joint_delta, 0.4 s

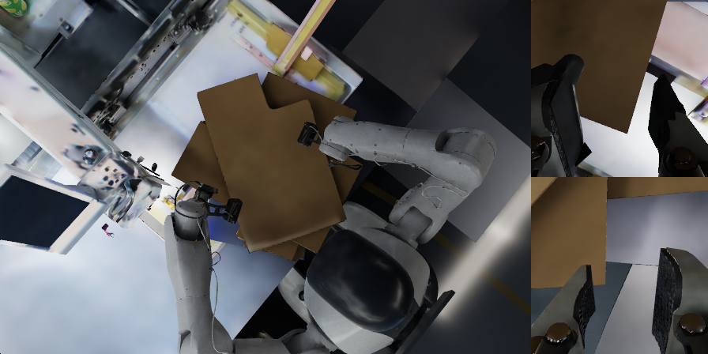R joints -92 68 96 -126 60 12 58, 268 -291 136, -12 -13 -98, 26 -96 10, 32. L joints -42 -65 42 -83 92 -41 36, 495 93 138, 12 -30 -95, -34 88 -33, 32. Camera 349 -16 1540, 3 -4 -100, -77 -64 0

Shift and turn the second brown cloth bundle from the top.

R513496489472509522478501 L507474535547550579578501
